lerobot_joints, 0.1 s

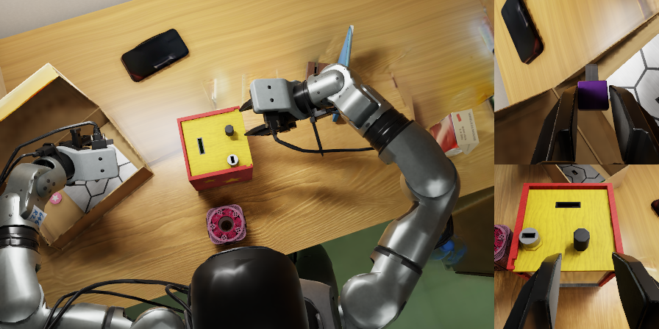R joints -92 -57 79 18 66 10 62, 319 -26 167, -4 82 -58, 100 4 -1, 36. L joints -99 90 -110 15 -26 -26 -38, 333 245 104, 45 -37 -81, -85 9 -52, 21. Camera 97 10 942, 19 -3 -98, -15 -99 0
{"right_j1.pos": -91.5, "right_j2.pos": -56.7, "right_j3.pos": 78.9, "right_j4.pos": 18.3, "right_j5.pos": 66.1, "right_j6.pos": 9.6, "right_j7.pos": 62.1, "right_grip.pos": 44, "left_j1.pos": -99.4, "left_j2.pos": 89.7, "left_j3.pos": -110.3, "left_j4.pos": 15.1, "left_j5.pos": -25.9, "left_j6.pos": -26.2, "left_j7.pos": -38.3, "left_grip.pos": 26}

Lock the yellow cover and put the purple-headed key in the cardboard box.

{"right_j1.pos": -91.5, "right_j2.pos": -56.7, "right_j3.pos": 78.9, "right_j4.pos": 18.3, "right_j5.pos": 66.1, "right_j6.pos": 9.6, "right_j7.pos": 62.1, "right_grip.pos": 44, "left_j1.pos": -94.4, "left_j2.pos": 90.9, "left_j3.pos": -107.5, "left_j4.pos": 18.9, "left_j5.pos": -37.4, "left_j6.pos": -24.1, "left_j7.pos": -46.0, "left_grip.pos": 0}
